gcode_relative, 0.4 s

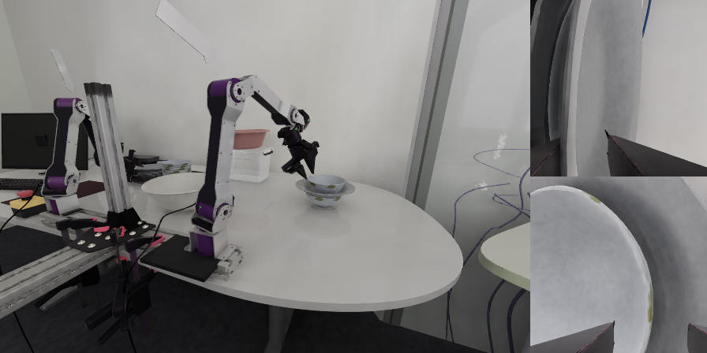R 405 -447 143, 38 -32 -87, -68 54 -50, 35. L 439 464 79, 90 24 -37, 36 10 93, 17. Camera -372 -583 348, 90 36 -27, 37 -93 0

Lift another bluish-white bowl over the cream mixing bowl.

T1 G91 G1 X10.6 Y-9.9 Z-27.0 A0.6 B0.6 C-0.2 S34.5
T2 G91 G1 X0.0 Y0.0 Z0.0 A0.0 B0.0 C0.0 S17.8
